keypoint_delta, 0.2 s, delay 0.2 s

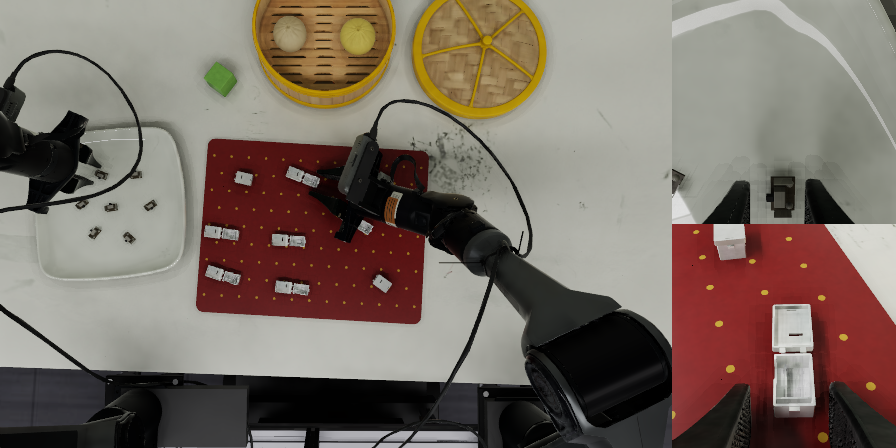R -18 680 96, -80 52 29, 35 1 94, 30. L -379 660 114, 1 100 0, 38 0 92, 20. Camera 696, 1 100 5, 100 -1 0

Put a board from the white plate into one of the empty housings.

R499501501499499498502498507 L502513500502501505498501496
